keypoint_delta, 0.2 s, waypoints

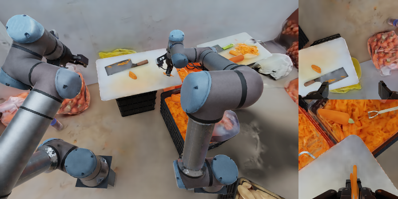R 138 818 735, -3 100 6, -35 5 -94, 12. L -330 531 529, 1 89 47, -100 -2 5, 88. Camera 1310, 1 84 54, 100 -1 0

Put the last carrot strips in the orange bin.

R508497541496501488505500511
